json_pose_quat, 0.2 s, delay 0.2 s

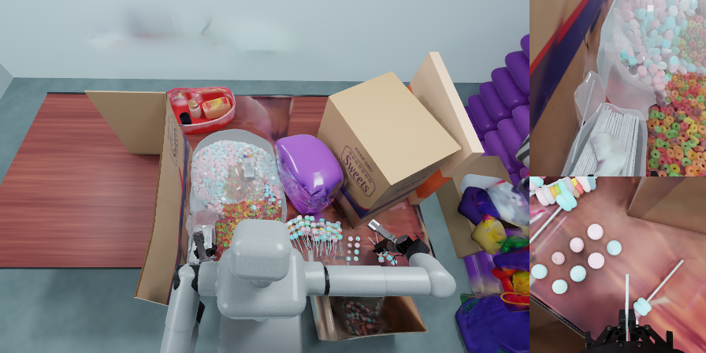R 241 -574 89, 27 11 -96, 66 -74 10, 3. L 211 276 107, 67 22 -71, 30 -95 0, 70. Camera -140 4 1467, 48 -1 -87, 1 -100 2
{"right": {"position": [0.241, -0.574, 0.089], "rotation": [0.003, -0.921, -0.360, -0.150], "gripper": 0.003}, "left": {"position": [0.211, 0.276, 0.107], "rotation": [0.060, -0.914, -0.141, -0.375], "gripper": 0.070}}

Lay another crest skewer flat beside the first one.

{"right": {"position": [0.270, -0.679, 0.071], "rotation": [-0.078, -0.984, -0.079, -0.142], "gripper": 0.000}}
